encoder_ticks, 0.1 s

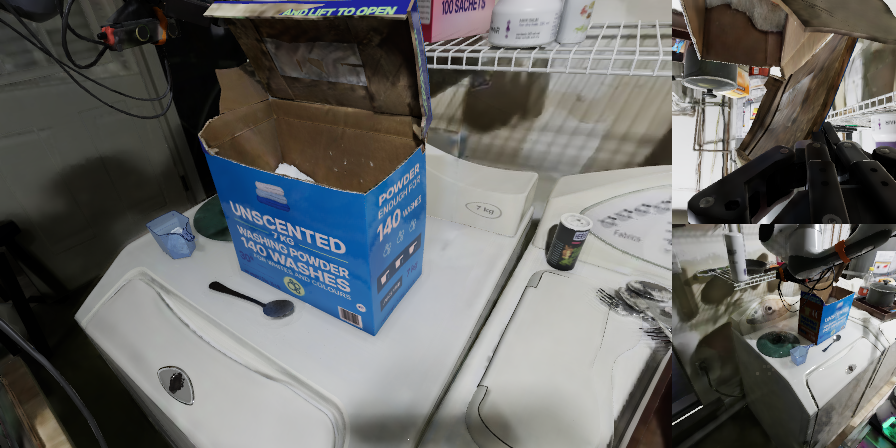R joints 17 -5 5 -113 -63 95 109, 564 -25 388, 26 -85 -46, 95 30 -2, 0. Camera 194 -504 439, 61 55 -57, 63 -78 -9
2242,1995,2103,758,1331,3124,3288,0

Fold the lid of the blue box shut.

2239,1902,2082,675,1419,3185,3257,0
